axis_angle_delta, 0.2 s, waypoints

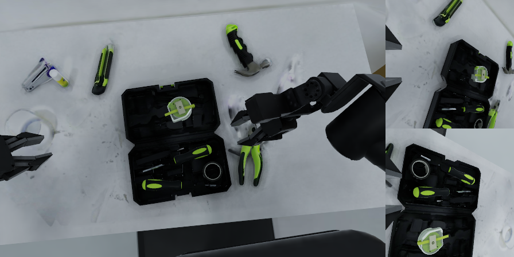R 299 -85 145, -12 60 -79, 98 21 0, 36. L 303 362 154, 27 -59 -76, -91 -41 0, 37. Camera 157 40 835, 23 -2 -97, -10 -99 0

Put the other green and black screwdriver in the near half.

done
